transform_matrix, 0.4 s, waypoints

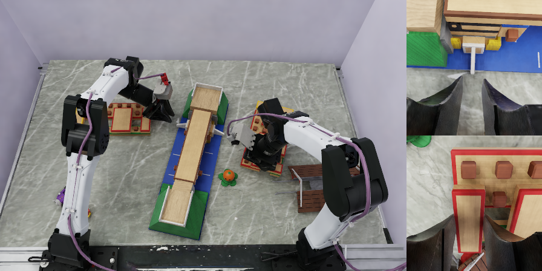R 281 -217 41, 10 24 -97, 95 -31 2, 31. L 446 75 63, -20 -86 -48, -98 22 1, 23. Camera -189 9 974, 52 -4 -85, -2 -100 3
right matrix: 0.295 0.950 0.102 0.281 0.919 -0.311 0.240 -0.217 0.260 0.023 -0.965 0.041; gripper: 0.031
left matrix: -0.091 -0.976 -0.197 0.446 -0.466 0.217 -0.858 0.075 0.880 0.014 -0.475 0.063; gripper: 0.023

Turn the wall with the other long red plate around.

right matrix: 0.296 0.949 0.107 0.281 0.920 -0.313 0.235 -0.217 0.257 0.029 -0.966 0.029; gripper: 0.000
left matrix: 0.128 -0.990 -0.065 0.446 -0.669 -0.038 -0.742 0.110 0.732 0.138 -0.667 0.068; gripper: 0.087
